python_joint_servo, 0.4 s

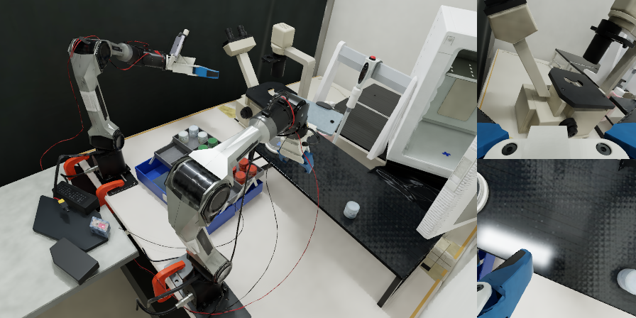R joints 7 74 -75 -1 61 131, 347 -217 216, 50 16 -85, 31 -95 0, 52. L joints 35 90 -55 -90 60 -128, 457 306 218, 86 -48 -16, -38 -83 42, 59. Camera -255 -626 849, 50 54 -67, 77 -63 7
right.servo_j([0.125, 1.286, -1.306, -0.009, 1.073, 2.291])
right.gripper.move(0.052)
left.servo_j([0.613, 1.571, -0.969, -1.576, 1.044, -2.228])
left.gripper.move(0.059)

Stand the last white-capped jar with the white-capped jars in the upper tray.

right.servo_j([-0.090, 1.304, -1.364, 0.010, 1.117, 2.245])
right.gripper.move(0.058)
left.gripper.move(0.060)
